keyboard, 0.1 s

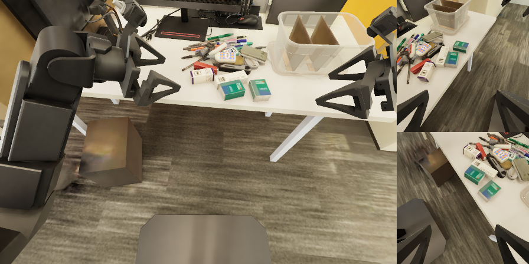R 265 262 256, -57 71 41, 59 0 81, 84. L -65 256 290, 79 50 36, 41 1 -91, 89. Base. Camera 461, 0 87 50, 100 0 0

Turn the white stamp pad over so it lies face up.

B 5 0 0.1
